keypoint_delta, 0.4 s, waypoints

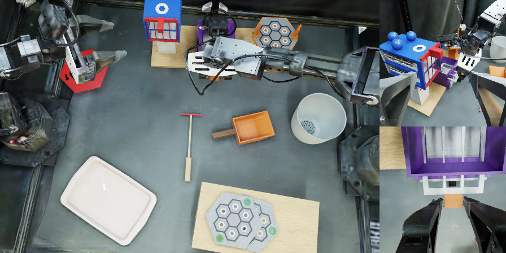R 81 857 411, 2 97 24, 100 -1 -4, 26. L -151 645 394, 87 27 40, 42 0 -91, 65. Camera 916, 1 96 30, 100 -1 0

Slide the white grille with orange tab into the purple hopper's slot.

R501500522511500500488501501 L500500500
